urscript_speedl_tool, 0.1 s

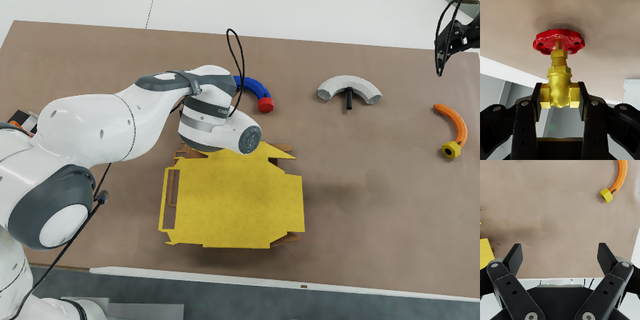R 455 584 489, 1 100 -1, 100 -1 -9, 87. L -134 901 626, -49 54 68, -70 22 -68, 39. Camera 965, 1 90 43, 100 -2 0

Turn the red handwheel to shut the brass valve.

speedl(in_tool([0.003, -0.080, 0.038, 0.28, 0.08, -0.26]), a=5) # right
rq_move(0) # right
speedl(in_tool([-0.055, -0.015, -0.041, 0.02, 0.07, -0.03]), a=5) # left
rq_move(255) # left
